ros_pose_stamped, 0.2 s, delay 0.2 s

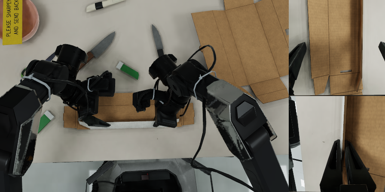R 290 -35 27, -38 40 -84, 90 -4 -43, 2. L 342 102 65, -22 -56 -80, -97 5 23, 104. Camera 202 5 909, 19 -1 -98, -7 -100 0
right_pose: {position: {x: 0.2901, y: -0.0353, z: 0.0273}, orientation: {x: -0.721, y: -0.631, z: 0.014, w: 0.286}}
right_gripper: {position: 0.0024}
left_pose: {position: {x: 0.3424, y: 0.1018, z: 0.0653}, orientation: {x: 0.676, y: -0.665, z: 0.125, w: 0.291}}
left_gripper: {position: 0.1044}

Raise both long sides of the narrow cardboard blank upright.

right_pose: {position: {x: 0.2901, y: -0.0353, z: 0.0272}, orientation: {x: -0.721, y: -0.631, z: 0.013, w: 0.286}}
right_gripper: {position: 0.0000}
left_pose: {position: {x: 0.3440, y: 0.1001, z: 0.0550}, orientation: {x: 0.676, y: -0.665, z: 0.131, w: 0.290}}
left_gripper: {position: 0.1054}
